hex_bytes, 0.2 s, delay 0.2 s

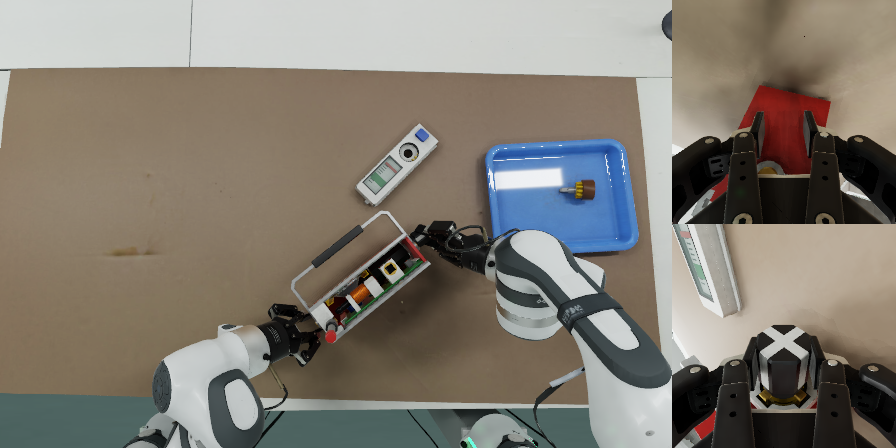R 195 822 67, -66 67 33, 43 71 -56, 39. L -48 815 -127, 61 78 15, -57 30 76, 36. Camera 867, 0 99 11, 100 0 0

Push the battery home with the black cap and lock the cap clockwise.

7978008247FF7F3800FFD8008008007FE8097FF955
